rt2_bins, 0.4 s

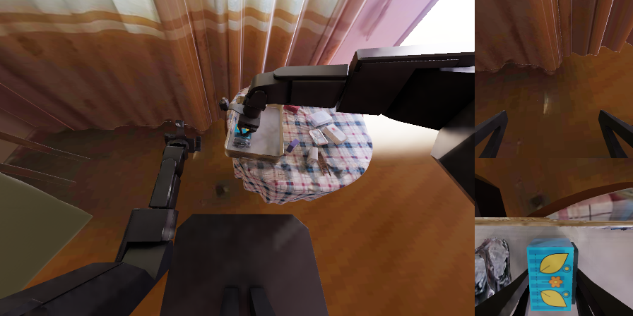R 567 0 29, 3 21 -98, 99 -16 0, 42. L 616 265 -82, 86 8 -51, 1 -99 -14, 99. Base. Camera 219 28 418, 50 0 -87, 0 -100 0

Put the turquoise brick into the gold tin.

0 128 128 127 128 128 128 116 128 128 128 128 128 128 2 128 128 128
